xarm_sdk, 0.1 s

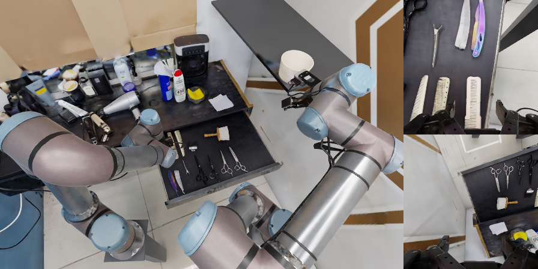R 379 -372 409, 47 1 -88, 0 100 2, 87. L 414 186 1, -2 -2 -100, -44 90 -1, 70. Camera -134 -2 1035, 54 -2 -84, -3 -100 1
right.set_servo_cartesian([378.6, -372.0, 408.6, 179.0, 28.1, 179.3])
right.set_gripper_position(849)
left.set_servo_cartesian([414.4, 186.4, 0.6, -179.6, -1.7, -153.9])
left.set_gripper_position(683)

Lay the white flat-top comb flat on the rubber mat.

left.set_servo_cartesian([415.3, 185.8, -5.1, -179.6, -1.7, -153.9])
left.set_gripper_position(429)
